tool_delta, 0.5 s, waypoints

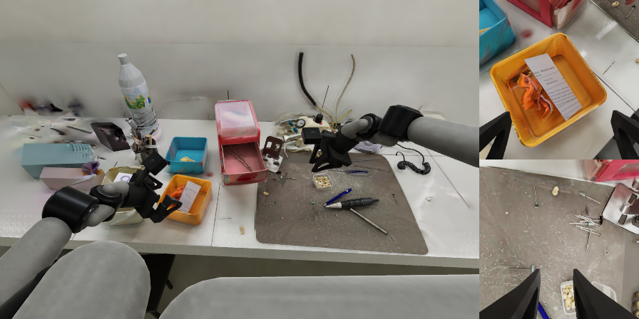R 212 500 462, -46 89 6, -2 -8 100, 29. L -195 518 372, 50 71 50, 71 0 -70, 89. Base. Camera 647, 0 72 70, 100 1 0

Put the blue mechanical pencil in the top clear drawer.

R348491507519487447501 L500500500500500500499 B500500500
